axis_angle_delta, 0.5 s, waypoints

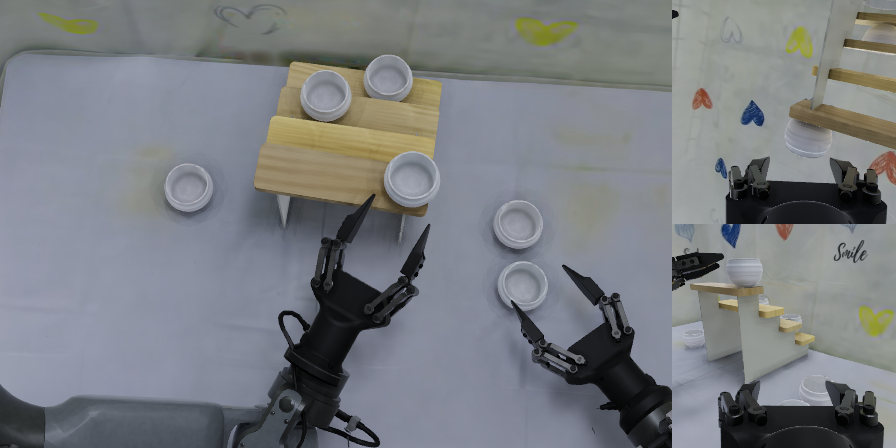R 389 -303 97, 77 58 -26, 60 -80 0, 76. L 432 -125 228, 86 -45 23, 49 86 -17, 70. Camera 118 -74 1355, 26 1 -97, 5 -100 0

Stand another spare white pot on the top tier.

right position: 0.0 0.0 0.0; gripper: 7.6
left position: -1.4 0.0 0.0; rotation: -0.83 0.41 -0.38 15.8; gripper: 7.0
